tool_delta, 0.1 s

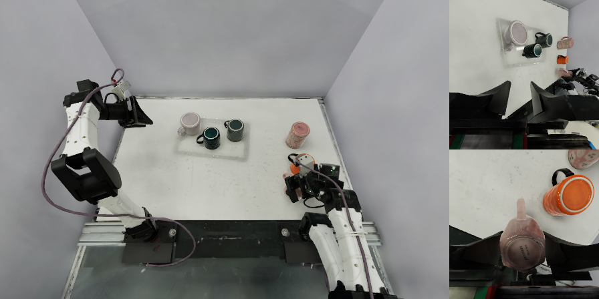R 293 762 275, -26 78 57, 90 -2 44, 81. L -316 609 492, 59 63 50, 79 -59 -19, 46. Camera 858, 0 86 51, 100 0 0

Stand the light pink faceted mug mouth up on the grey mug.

R516498478503499503483 L515573503488510484501
